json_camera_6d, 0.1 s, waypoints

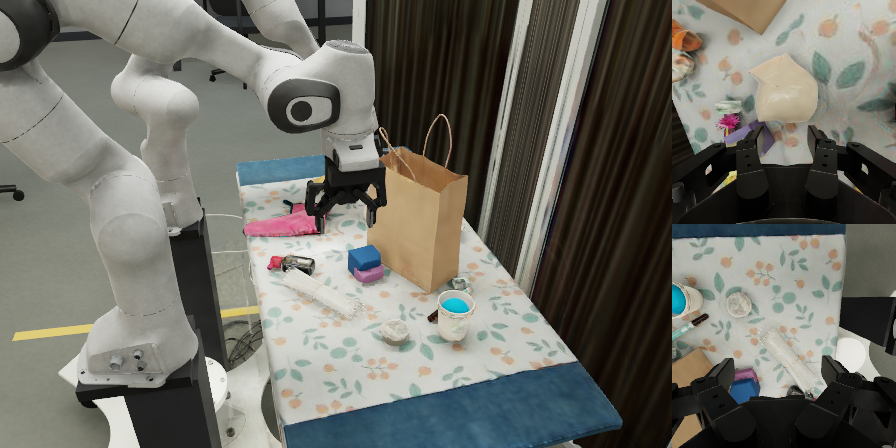R 18 4 1016, 0 84 55, -97 13 -20, 85. L 106 -111 1496, 24 84 48, -96 16 21, 44. Camera 818, 0 -84 -55
{"right": {"position": [0.018, 0.004, 1.016], "rotation": [0.237, 0.531, -0.814, -0.972, 0.129, -0.198], "gripper": 0.085}, "left": {"position": [0.106, -0.111, 1.496], "rotation": [-0.099, 0.511, -0.854, -0.964, 0.162, 0.208], "gripper": 0.044}}

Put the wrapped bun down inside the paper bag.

{"right": {"position": [0.018, 0.004, 1.016], "rotation": [0.235, 0.529, -0.816, -0.972, 0.129, -0.196], "gripper": 0.085}, "left": {"position": [0.093, -0.109, 1.482], "rotation": [-0.078, 0.516, -0.853, -0.977, 0.129, 0.168], "gripper": 0.084}}
